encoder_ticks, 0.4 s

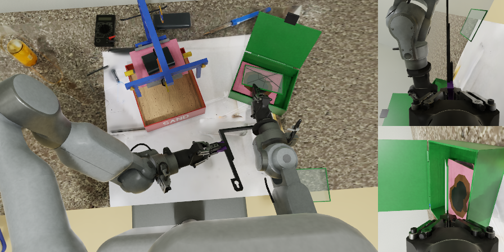R joints 95 -73 -151 116 113 15 24, 491 -242 73, 90 1 -44, -44 16 -88, 3. L joints 156 71 -56 -113 -8 15 -49, 292 -118 102, 26 -92 -31, -40 19 -90, 11. Camera 129 1 1044, 24 -2 -97, -7 -100 0
3127,1216,326,3365,3330,2221,2325,3,3821,2851,1411,763,1960,2216,1488,11

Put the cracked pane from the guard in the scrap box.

3129,1214,324,3362,3328,2221,2325,14,3821,2851,1411,763,1960,2216,1488,0
